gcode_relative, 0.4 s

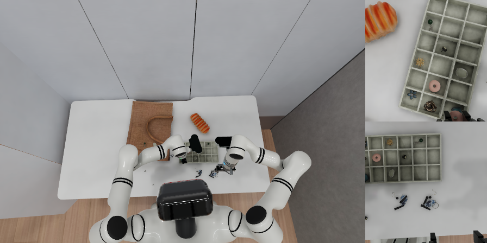R 213 -203 181, -11 0 -99, 0 -100 0, 59. L 315 -3 66, 7 -7 -99, -96 -27 -5, 20. Camera 68 11 1303, 35 -1 -94, -4 -100 0

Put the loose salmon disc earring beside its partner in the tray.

T2 G91 G1 X22.7 Y-23.8 Z-2.7 A-0.8 B-1.3 C0.2 S0.0
